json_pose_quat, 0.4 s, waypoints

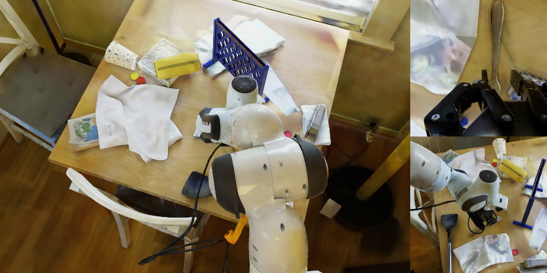R 560 54 66, 0 0 -100, -3 100 0, 36. Camera -84 164 1367, 45 0 -89, 0 -100 0
{"arm": {"position": [0.560, 0.054, 0.066], "rotation": [0.002, -0.015, 1.000, 0.000], "gripper": 0.036}}

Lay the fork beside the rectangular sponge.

{"arm": {"position": [0.561, 0.056, 0.016], "rotation": [-0.002, -0.019, 1.000, -0.001]}}
